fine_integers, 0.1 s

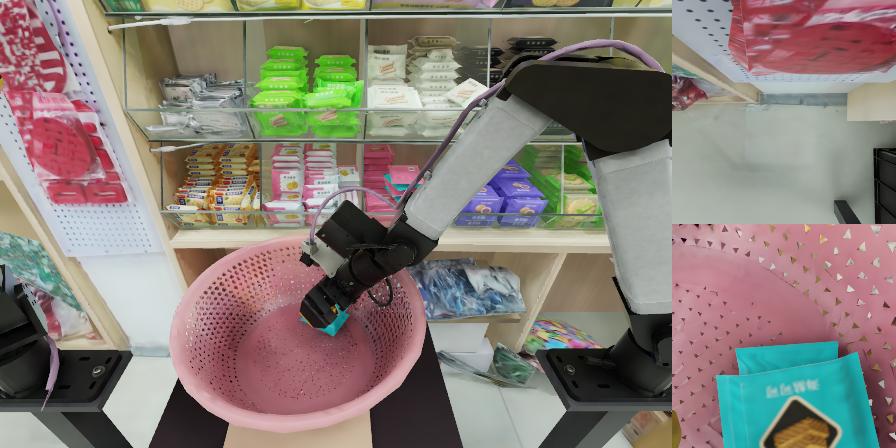R 187 15 -44, 33 49 -81, 83 -56 0, 89. L 271 571 307, 48 1 -88, 1 -100 -1, 94. Camera -246 -7 415, 83 0 -56, 0 -100 -1
18653,1541,-4448,-24217,-12814,-7850,8876,27095,57080,30721,-30347,-131,-7669,9440

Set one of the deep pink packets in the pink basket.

18328,438,-424,-23598,-11617,-9730,8335,27095,57069,30726,-30350,-126,-7673,9440
